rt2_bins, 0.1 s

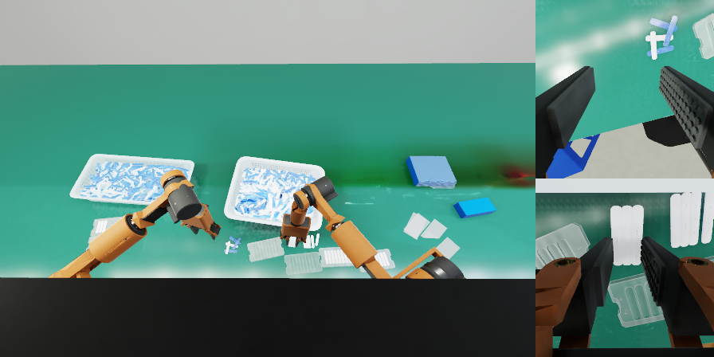R 361 -86 36, -1 -1 -100, -15 -99 1, 23. L 350 204 154, 0 0 -100, -30 -96 0, 54. Base. Camera 60 0 944, 53 0 -85, 0 -100 0

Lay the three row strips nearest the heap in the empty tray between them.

0 126 132 128 127 129 117 182 128 128 128 128 128 128 66 128 128 128
